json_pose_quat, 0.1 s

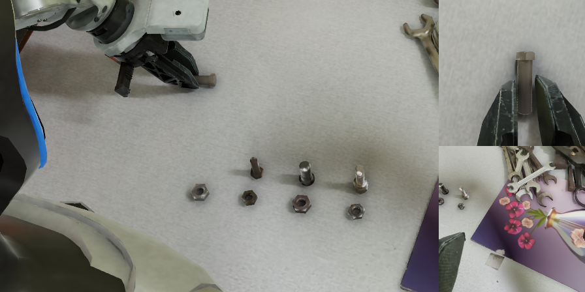R 164 -273 193, 74 34 -58, 41 -91 -2, 82. L 331 107 13, 13 -48 -87, -96 -27 0, 11. Camera -64 -220 701, 40 33 -85, 38 -91 -17
{"right": {"position": [0.164, -0.273, 0.193], "rotation": [0.105, -0.870, -0.181, -0.446], "gripper": 0.082}, "left": {"position": [0.331, 0.107, 0.013], "rotation": [0.154, 0.769, -0.586, 0.205], "gripper": 0.011}}

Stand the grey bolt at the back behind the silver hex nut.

{"right": {"position": [0.164, -0.273, 0.194]}, "left": {"position": [0.330, 0.106, 0.033], "rotation": [0.154, 0.770, -0.585, 0.201], "gripper": 0.000}}
